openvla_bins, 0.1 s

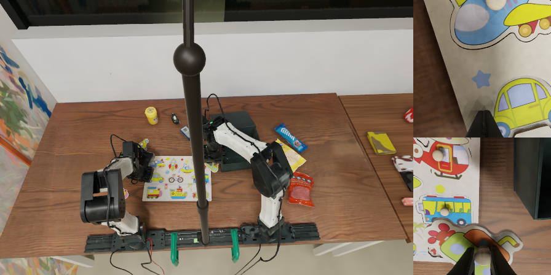R 27 103 994, -1 56 83, 100 -4 3, 12. L -264 173 1066, 15 32 93, 96 18 -22, 0. Camera 997, 0 -57 -82

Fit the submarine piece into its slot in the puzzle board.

123 135 126 129 120 116 0 128 128 128 128 128 128 0
